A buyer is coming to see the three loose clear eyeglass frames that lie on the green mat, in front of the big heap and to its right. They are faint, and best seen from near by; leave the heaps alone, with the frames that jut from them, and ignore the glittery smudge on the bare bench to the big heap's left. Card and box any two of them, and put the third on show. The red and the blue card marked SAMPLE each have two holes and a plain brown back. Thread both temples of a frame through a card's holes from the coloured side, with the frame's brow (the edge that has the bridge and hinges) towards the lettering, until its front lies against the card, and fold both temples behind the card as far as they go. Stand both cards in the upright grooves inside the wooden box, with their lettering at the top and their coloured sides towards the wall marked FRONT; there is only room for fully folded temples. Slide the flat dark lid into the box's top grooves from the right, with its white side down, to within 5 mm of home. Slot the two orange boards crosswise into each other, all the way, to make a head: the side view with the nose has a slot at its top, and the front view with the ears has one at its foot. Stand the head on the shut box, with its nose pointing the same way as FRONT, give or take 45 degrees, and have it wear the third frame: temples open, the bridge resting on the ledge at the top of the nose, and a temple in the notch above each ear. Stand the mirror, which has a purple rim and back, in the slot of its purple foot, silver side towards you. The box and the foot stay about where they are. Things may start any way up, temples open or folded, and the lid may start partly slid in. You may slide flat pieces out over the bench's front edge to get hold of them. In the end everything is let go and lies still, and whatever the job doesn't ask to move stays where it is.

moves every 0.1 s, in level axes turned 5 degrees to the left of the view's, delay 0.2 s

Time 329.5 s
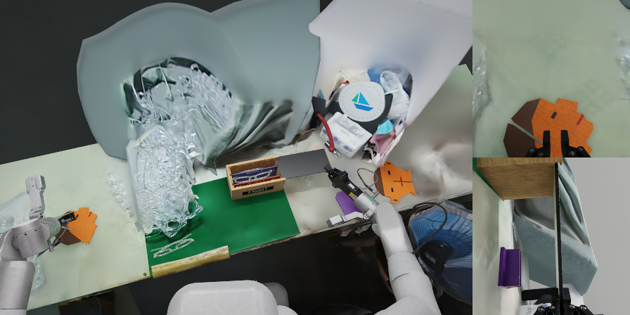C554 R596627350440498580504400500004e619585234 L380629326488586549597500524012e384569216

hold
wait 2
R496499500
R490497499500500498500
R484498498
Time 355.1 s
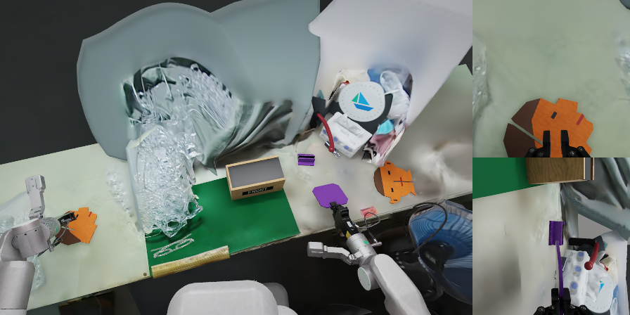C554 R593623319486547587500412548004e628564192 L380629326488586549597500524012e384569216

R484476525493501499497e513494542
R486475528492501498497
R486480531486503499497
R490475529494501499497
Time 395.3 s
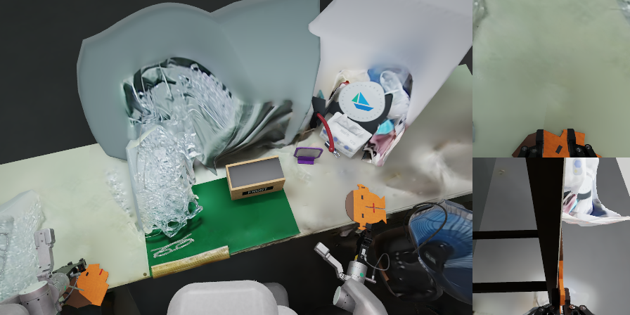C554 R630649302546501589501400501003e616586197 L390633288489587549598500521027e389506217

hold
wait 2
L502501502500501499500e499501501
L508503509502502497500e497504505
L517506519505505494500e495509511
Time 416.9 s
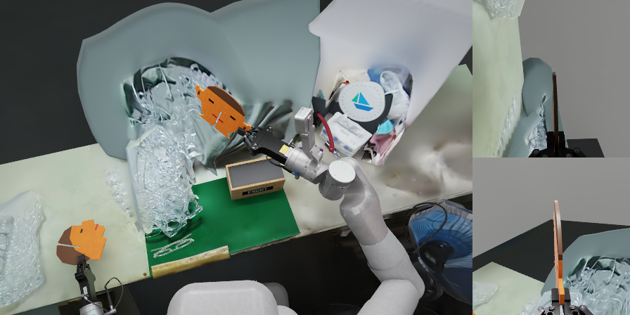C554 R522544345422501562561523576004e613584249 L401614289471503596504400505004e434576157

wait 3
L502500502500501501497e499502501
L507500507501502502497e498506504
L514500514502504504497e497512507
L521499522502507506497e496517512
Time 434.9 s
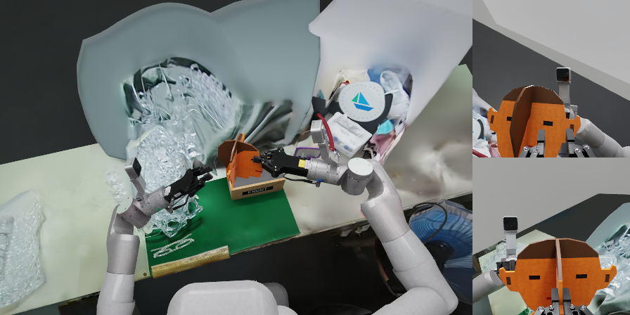C554 R532567335410507543543528586004e625576236 L502566325586453520498457410024e428610236

R506522499504516496497
R506522499504516496497
R506521500505516497497e496510477
R505521500505516497497e493513479
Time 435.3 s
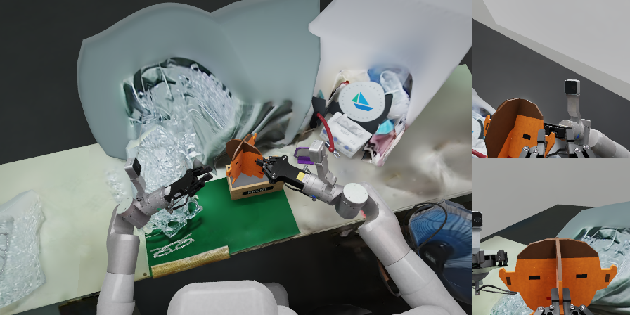C554 R535574336422508562562519576004e626577228 L502566325586453520498457410024e428610236

R504520500504516498497
R503519499504515498497
R503520499505515498497
R503520500504515498497
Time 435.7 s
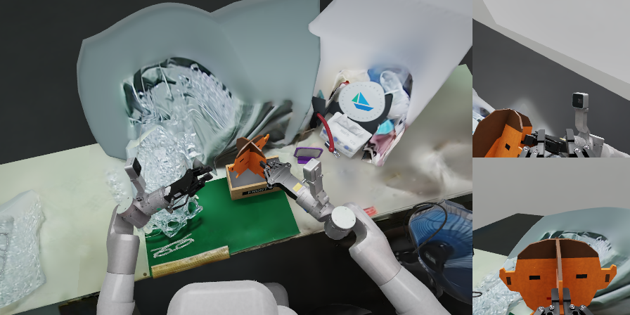C554 R538581338440505580580509560004e623582221 L502566325586453520498457410024e428610236

R503521500503515498497
R502520500503511499497
R500519499502508500497
R501516500501506499497
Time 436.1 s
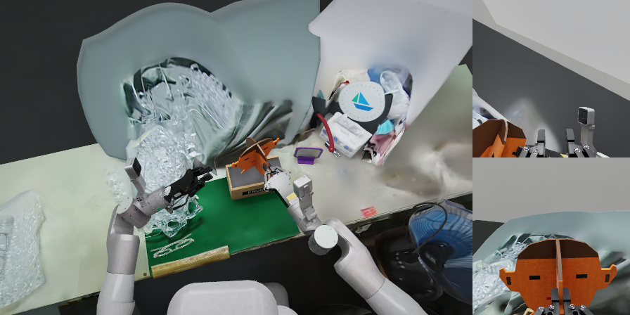C554 R541589338459501591591502541004e618588217 L502566325586453520498457410024e428610236

R499513499
R500511500
R500511500
R499509500
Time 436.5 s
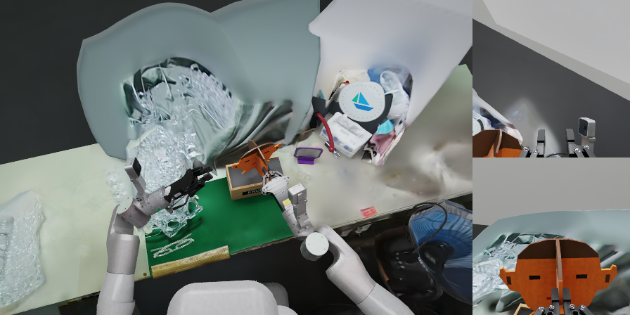C554 R541594339462501593593501538004e616591215 L502566325586453520498457410024e428610236

R499509499
R500509499
R500508500
R499505500
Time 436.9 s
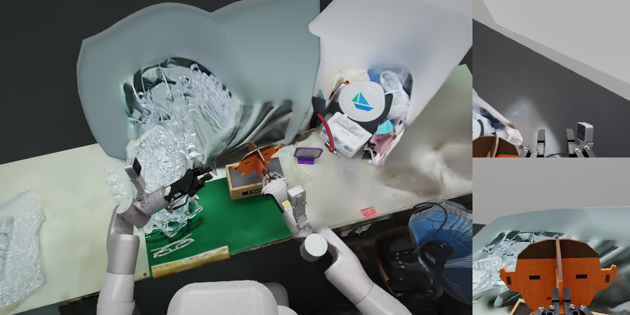C554 R541597338462501593593501538004e615591215 L502566325586453520498457410024e428610236

R499502500
hold
hold
hold
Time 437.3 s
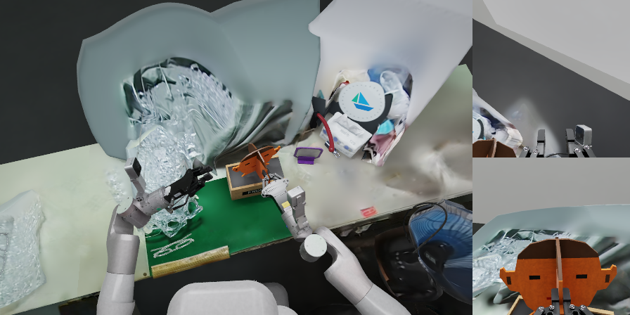C554 R541598339462501593593501538004e615592215 L502566325586453520498457410024e428610236

hold
R499504499
R499507499
R499509500501500500497
R499509500
R500507500
R500506499
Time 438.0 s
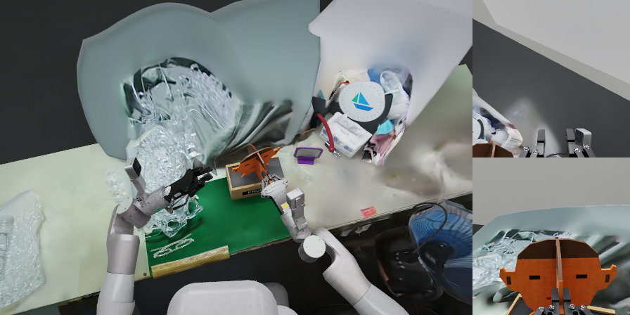C554 R540600339462499593593500538004e614592215 L502566325586453520498457410024e428610236

R500506499
R500505499499500500519
R500502500499501500519
R500501500500501500515
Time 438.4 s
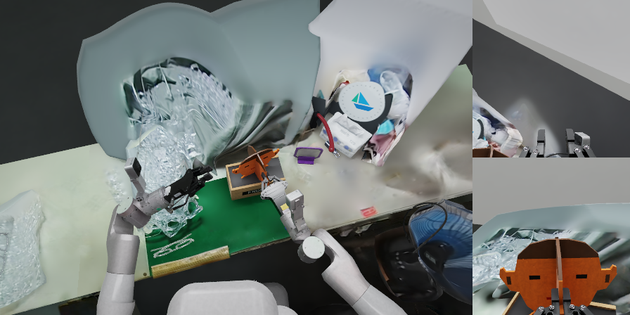C554 R540602338462500593593500538007e614593215 L502566325586453520498457410024e428610236

hold
hold
hold
hold
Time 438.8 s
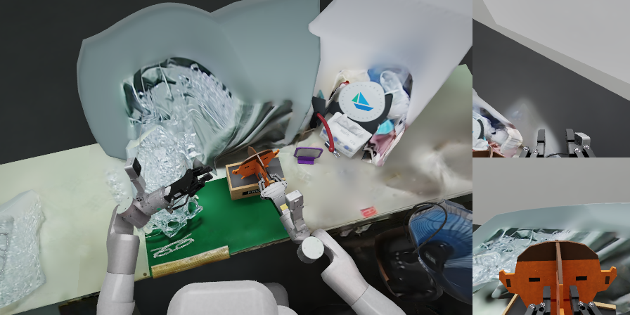C554 R540602338463500593593500537022e613593215 L501566325586454520498457410024e427609234

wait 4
L496505499500499502500e497500496
L488521496500496509500e488499485
L476543490500493518500e476496471
L465561482500491526500e466491459
L456572474500492533500e459483451
L450576466500494538500e455474450
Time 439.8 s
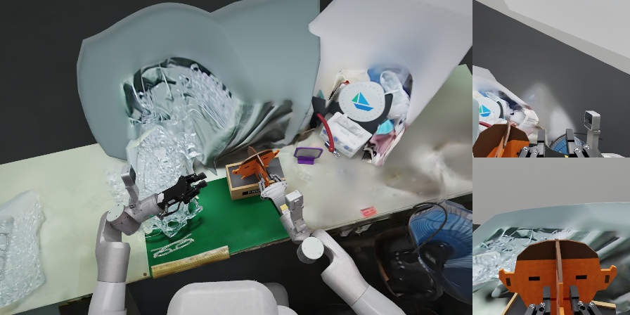C554 R540602338463500593593500537022e613593214 L493581322593474528516460410024e419607226

L447574459500497542500e454464451
L447567454500502544500e457457457
L450557453500506542500e461453467
L455545456500508538500e467453476
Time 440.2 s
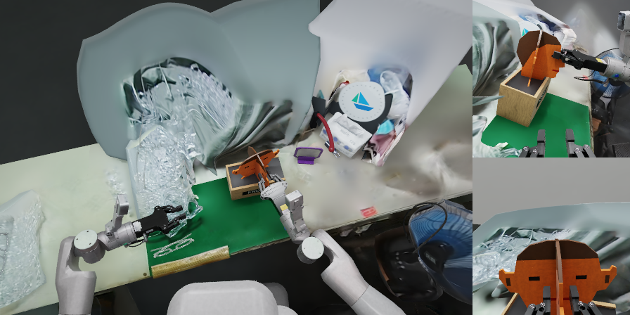C554 R540602338463500593593500537022e613593214 L470614305588536531540482410024e401593208

L463534462500510532500e474458484
L473522471500509524500e481467492
L485512482499506514500e489479496
L495505491499503506500e496491499
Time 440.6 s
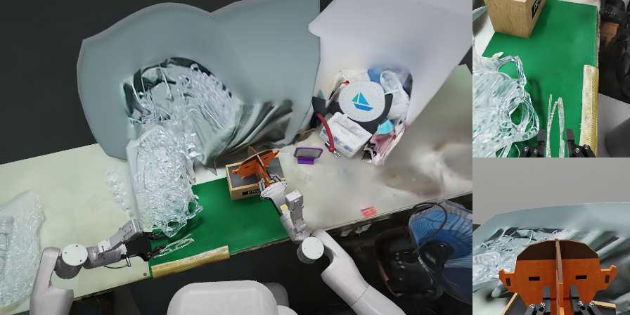C554 R540602338463500593593500537022e613593214 L456626293569568523534498406024e392580202

L499501497
hold
hold
hold
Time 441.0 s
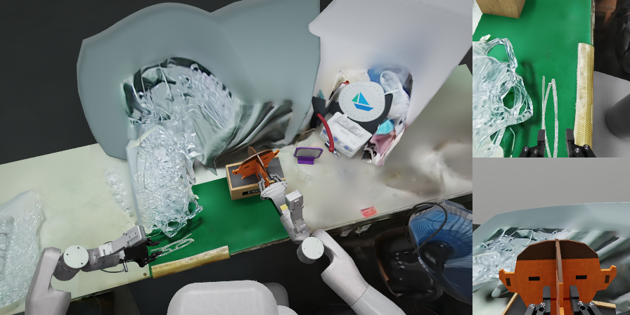C554 R540602338463500593593500537022e613593214 L455626292567571522532499405024e390577201

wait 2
L503505500
L507510501
L510512502
L510511503e496496508
L509510503e496496508
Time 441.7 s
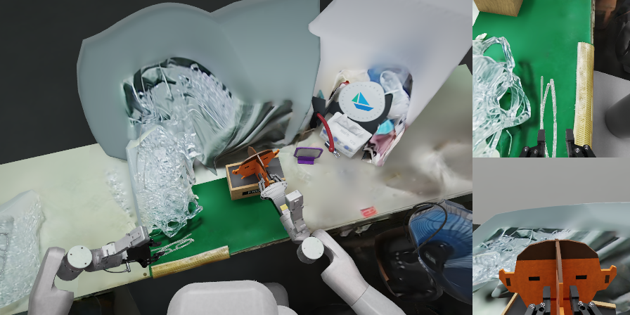C554 R540602338463500593593500537022e613593214 L457630292567571521532499405024e390577203

L508510502
L506506502
L505505503500499499500
L505507503
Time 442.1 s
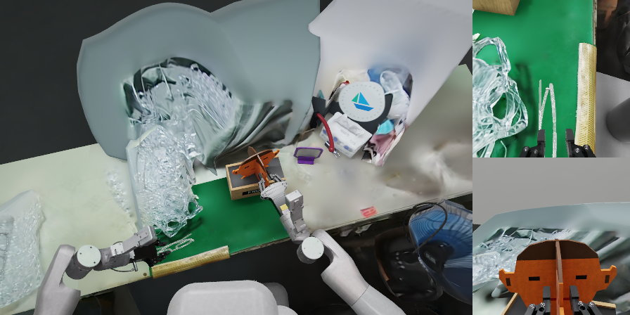C554 R540602338463500593593500537022e613593214 L461633293567571521532498405024e389577205

L506507502
L506506502
L505506503
L505505503
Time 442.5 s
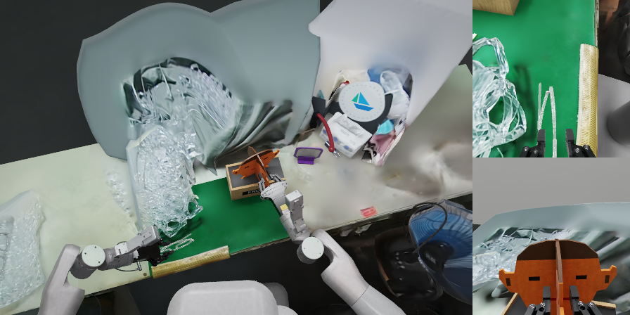C554 R540602338463500593593500537022e613593214 L463635293567571522533498405024e390579206

L504504502
L504504502
L503504502
L503503502
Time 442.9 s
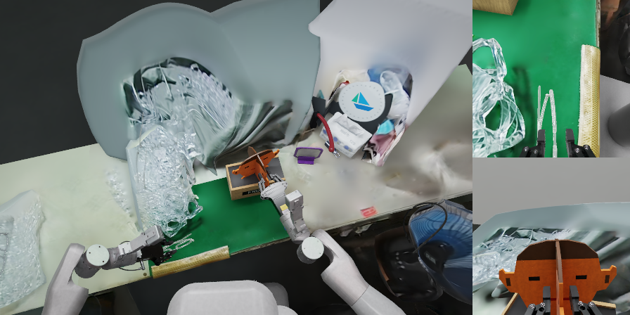C554 R540602338463500593593500537022e613593214 L464637293567571522533498405024e390580207

L503503502
L503504502
L503504502
L503503502
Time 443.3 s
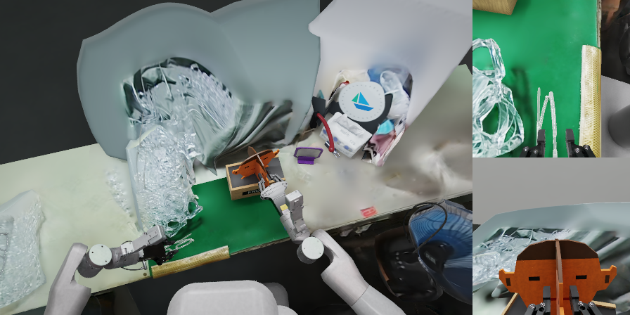C554 R540602338463500593593500537022e613593214 L465639294567571522533498405024e391581207

L504503502
L504503502
L503503502
L503504502
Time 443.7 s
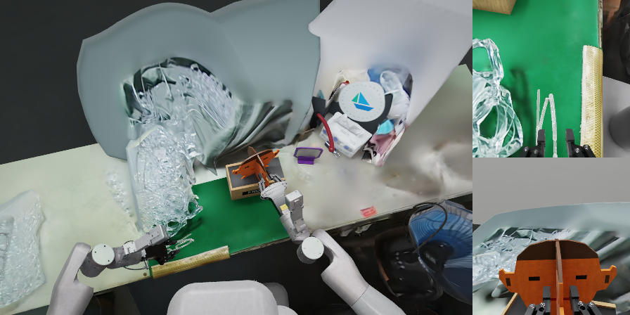C554 R540602338463500593593500537022e613593214 L467640294567571522533498405024e392582208

L502503502
L502501502499500500476
L501500502500500500476
L500500501500500500487
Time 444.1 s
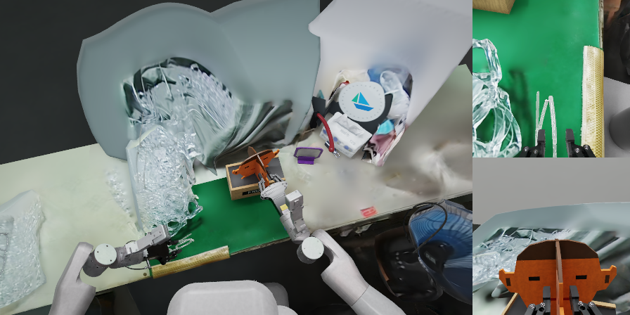C554 R540602338463500593593500537022e613593214 L468641295567571521533497405009e392583209

hold
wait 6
L499494500
L498488499
L498485498
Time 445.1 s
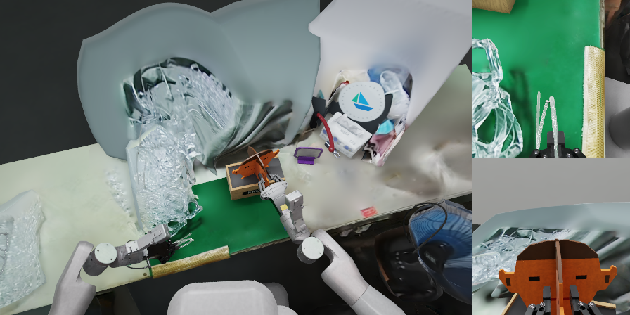C554 R540602338463500593593500537022e613593214 L467640295567571521533497406003e392582209

L498485498
L497485498
L497485498
L497486498
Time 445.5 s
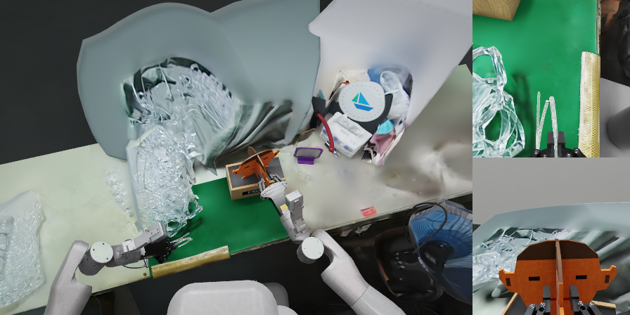C554 R540602338463500593593500537022e613593214 L467634294567571521533497406003e391580208

L498486498
L497486498
L497485498
L498491499
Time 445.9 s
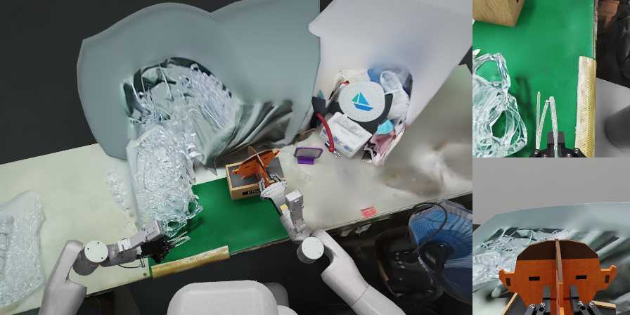C554 R540602338463500593593500537022e613593214 L466628294567571521533497406003e389579208

L500497499
hold
hold
hold
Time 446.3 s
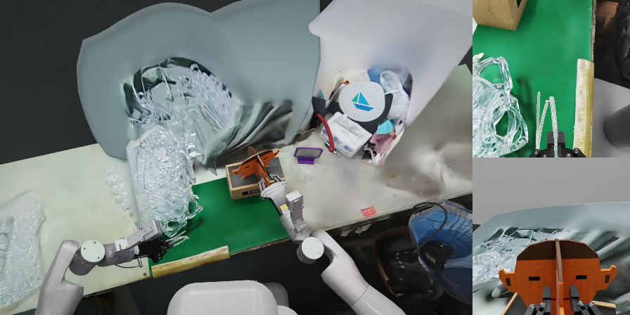C554 R540602338463500593593500537022e613593214 L465626293567571521533497406003e390578207

hold
L503498502500498498498e502502499
L509493510500493492498e506510497
L517486520499486485498e513520495
L522480530497480479498e520528495
L524476534495478475498e526534497
L524475536493477473498e532537498
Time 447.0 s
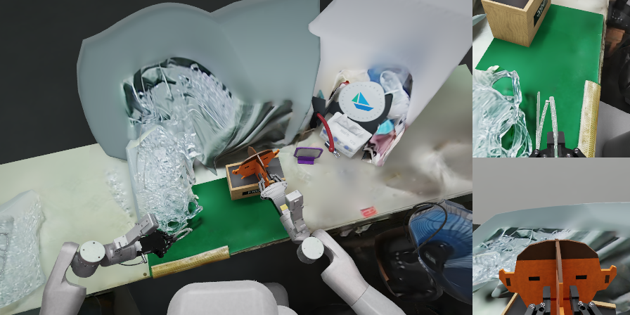C554 R540602338463500593593500537022e613593214 L471621301575558533548487413003e394585206

L524476535490477472498e537538500
L525478530487481472498e540536503
L526480524486485473498e540532505
L526482519487489476498e539527506
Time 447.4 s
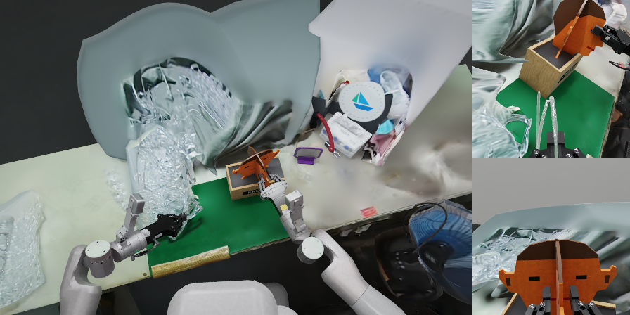C554 R540602338463500593593500537022e613593214 L481611314579534552561453437003e407598205

L525485513489493480498e535522506
L521488509492496485498e527515506
L514492505495498491498e517509504
L506496502498499497498e507504502
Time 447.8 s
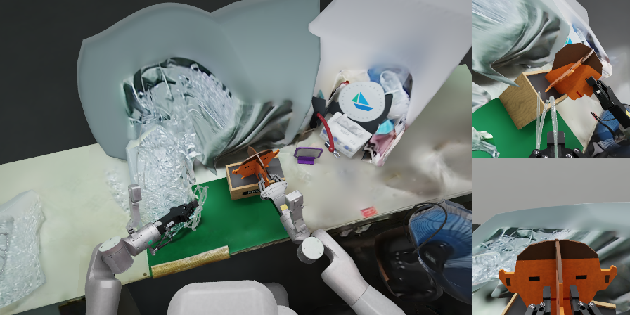C554 R540602338463500593593500537022e613593214 L490605320580520557551427454003e420607207

L502499501
hold
hold
hold
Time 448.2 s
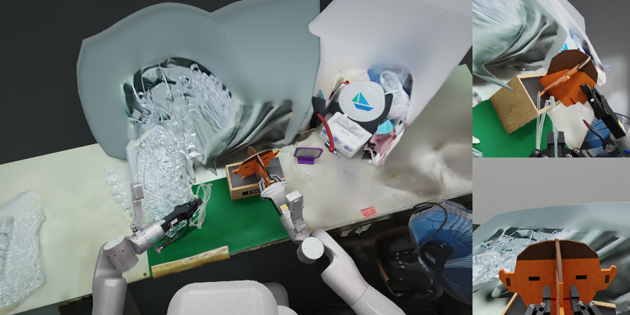C554 R540602338463500593593500537022e614592214 L492605320580519557549425456003e423609208

hold
R505500487500500500512
R510500474500500500512
R512500472500498497515
R511498476501496494509
R508492486503493489507
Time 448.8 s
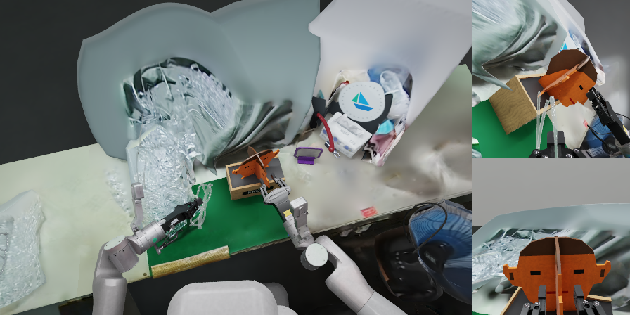C554 R543602331462499593593500538036e618588210 L492605320580519557549425455003e423609208

R505489494505491485500
R503487498506490483500
R501488499506490482500
R499487500507490482505
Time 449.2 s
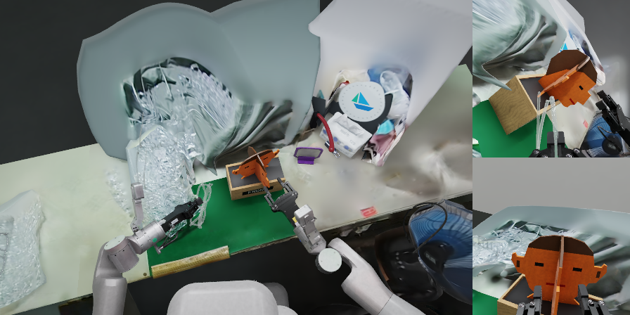C554 R545598327450503587584478549042e626577210 L492605321580519557549425455003e423609208

R498488500507490483505
R498488499507491484505
R497489499507491483500
R495490499506490483500
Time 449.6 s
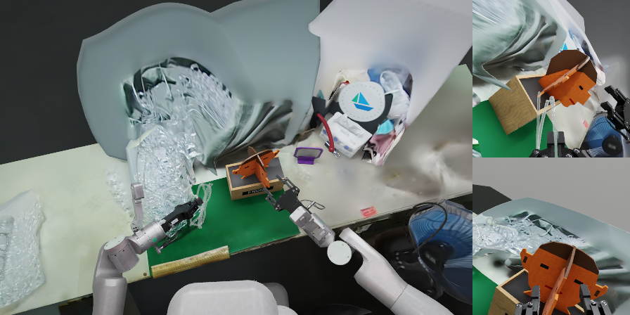C554 R544594326440508579569454557048e631568214 L492605321580519557549425455003e423609208

R495490500507490483500
R494490501507491483505
R492491500507491484505
R490491499507490484505
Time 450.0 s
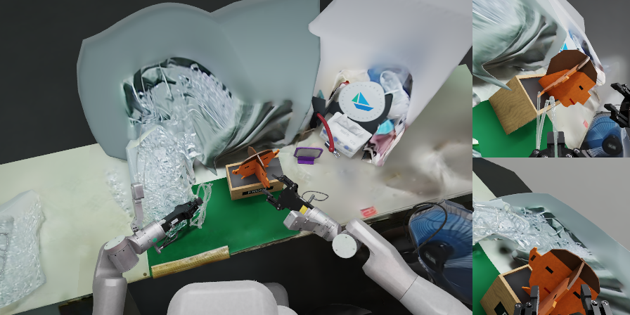C554 R541591325432517571547435560051e634563217 L492605321580519557549425455003e423609208

R490492500507490484500
R489491501507491484500
R488492500507491484500
R486492499507490485505
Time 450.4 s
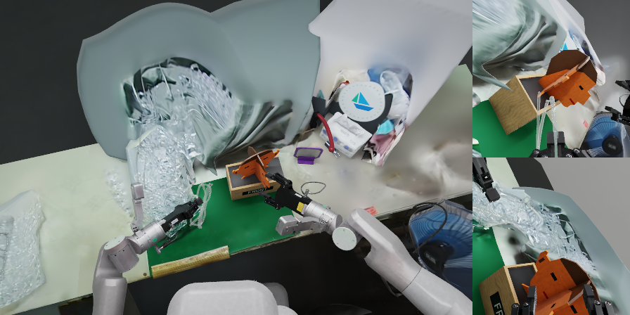C554 R537590324428529563520422559054e634562221 L492605321580519557549425455003e423609208

R485493500507491485505
R483493501507491485505
R481493500507490485500
R480493500508490485500
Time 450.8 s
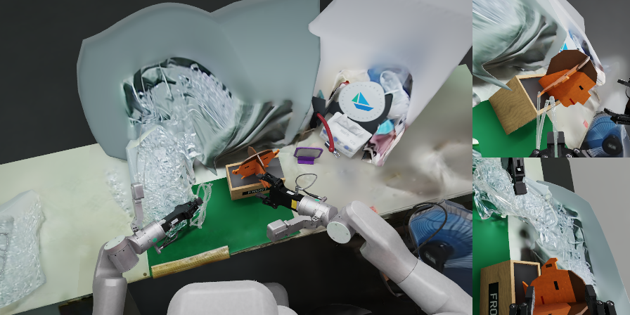C554 R531591323428541556493416553060e632565228 L492605321580519557549425455003e423609208

R479494500508490485500
R478495500507490485500
R477495500507490485500
R476496500507490485500
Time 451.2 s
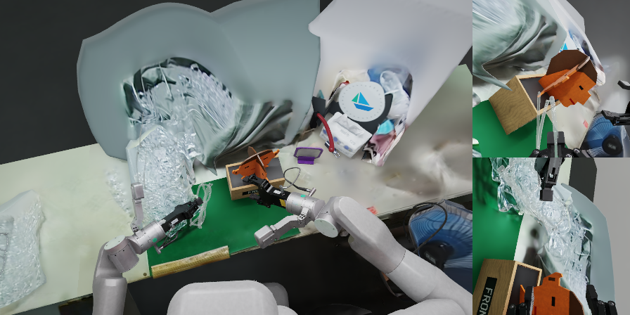C554 R525591323431552550469416544061e628569237 L492605321580519557549425455003e423609208

R474497499507490485500
R473498499507490486500
R472499499507490486500
R472500499507490486500
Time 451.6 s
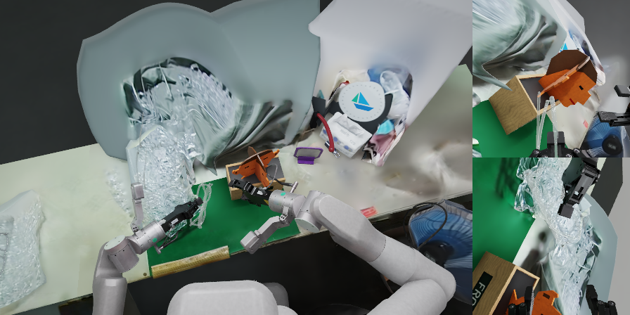C554 R516592322438563546445423531061e621572250 L492605321580519557549425455003e423609208

R473500499506491487500
R480499500504493491500
R484499500503495493500
R488501500503497494500e492486518
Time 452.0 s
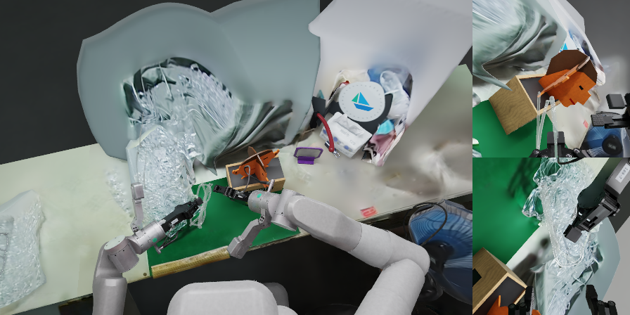C554 R507594321444570544429432518061e613572262 L492605321580519557549425455003e423609208

R488500499502497496500e495483516
R492499501503497496500
R493499502502498496500
R493501500501498496500
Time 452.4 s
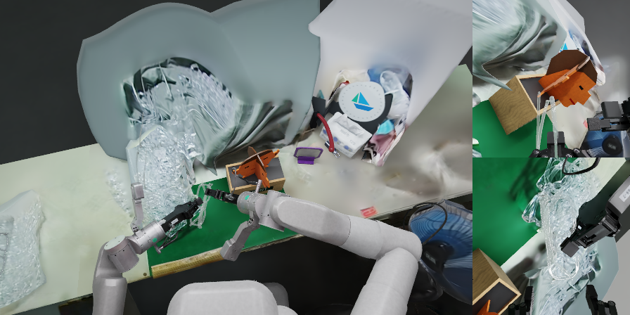C554 R502595321448573544423438513061e609568268 L492605321580519557549425455003e423609208

R492500500502498496500e496485512
R493501500502498497500e498482511
R497498502502498498500
R500498502
